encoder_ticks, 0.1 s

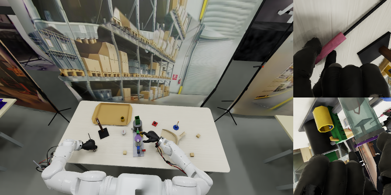R joints -72 -50 42 -90 -32 -25 -10, 418 -3 144, -20 92 -34, -94 -28 -21, 48, tips 2 -106 208, 9 -167 202, -3 -123 128, 10 -123 116, 29 -121 107. L joints 71 -22 -42 -54 113 -29 66, 354 470 11, -4 -1 -100, 58 -82 -2, 26, tips -2 128 219, -3 159 203, -14 122 126, 0 125 114, 14 123 106. Camera -74 -20 1255, 66 1 -75, 5 -100 3
1229,1473,2521,1020,1681,1766,1934,48,2,-106,208,9,-167,202,-3,-123,128,10,-123,116,29,-121,107,2852,1799,1575,1432,3328,1714,2798,26,-2,128,219,-3,159,203,-14,122,126,0,125,114,14,123,106

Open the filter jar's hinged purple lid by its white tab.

1218,1477,2522,1016,1681,1735,1909,50,2,-106,208,9,-167,202,-3,-123,128,10,-123,116,29,-121,107,2852,1799,1575,1432,3328,1714,2798,26,-2,128,219,-4,159,203,-14,122,126,0,125,114,14,123,106
